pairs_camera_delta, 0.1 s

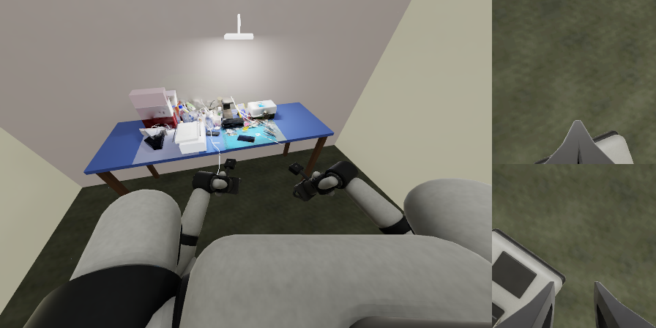R 223 126 643, -23 41 88, 81 -42 41, 27. L -46 102 687, 36 19 92, 92 8 -37, 0. Base. Camera 698, 0 -70 -72

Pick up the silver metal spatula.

R: position x=+0 y=+0 z=+0 grip=-1 | L: position x=+0 y=+0 z=+0 rotation rx=-0.1 ry=+0.0 rz=+0.0 | base forward=+9 left=-2 turn_left=+0.3
